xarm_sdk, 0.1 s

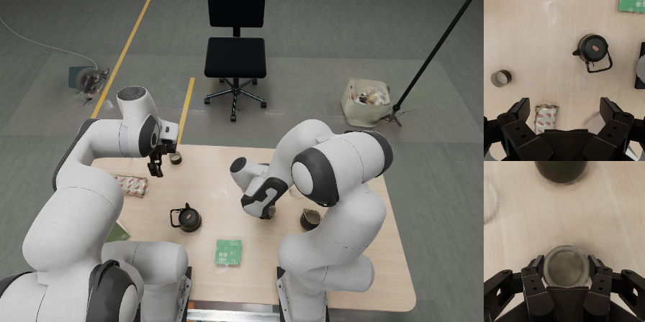R 285 -148 35, -12 -41 -90, -96 27 1, 53. L 336 251 315, 0 0 -100, -100 0 0, 85. Camera -178 -17 1121, 55 -1 -84, 0 -100 1
right.set_servo_cartesian([284.8, -148.1, 35.3, 179.6, -25.6, -105.7])
right.set_gripper_position(534)
left.set_servo_cartesian([336.5, 251.2, 315.0, 179.9, 0.1, -90.0])
left.set_gripper_position(849)

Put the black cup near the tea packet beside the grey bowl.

right.set_servo_cartesian([288.2, -142.3, 33.1, 180.0, -24.3, -106.1])
right.set_gripper_position(132)
